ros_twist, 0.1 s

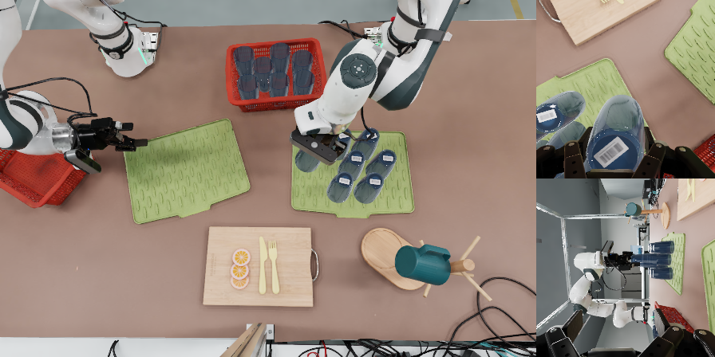R 462 -316 260, -2 100 4, -1 4 -100, 90. L 488 167 203, -1 -14 -99, -52 -84 13, 66. Camera 891 64 1040, -35 -3 -93, 0 100 -3

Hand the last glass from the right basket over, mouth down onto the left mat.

right_twist: {linear: {x: 0.000, y: 0.000, z: 0.000}, angular: {x: 0.00, y: 0.00, z: 0.00}}
right_gripper: {position: 0.089}
left_twist: {linear: {x: -0.005, y: 0.055, z: -0.123}, angular: {x: 0.17, y: -0.01, z: -0.04}}
left_gripper: {position: 0.025}
